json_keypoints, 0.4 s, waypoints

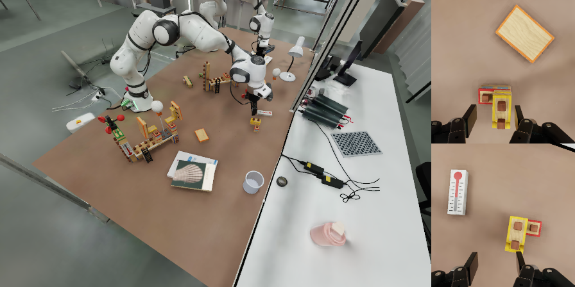R 740 -310 117, 14 14 -98, 45 -89 -6, 55. L 567 281 110, -1 2 -100, -37 -93 -2, 54. Camera 865 -1173 860, -23 55 -80, 89 46 6
{"right": {"points": [723.4, -327.0, 234.7, 723.3, -277.0, 119.4, 757.0, -343.4, 114.7]}, "left": {"points": [567.4, 278.6, 230.1, 552.7, 246.5, 109.6, 580.4, 315.4, 110.7]}}

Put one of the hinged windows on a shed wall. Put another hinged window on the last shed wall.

{"right": {"points": [752.8, -330.6, 220.5, 772.7, -285.5, 104.9, 792.8, -357.6, 104.4]}, "left": {"points": [558.6, 277.3, 226.0, 542.8, 243.5, 106.1, 572.7, 311.4, 106.0]}}
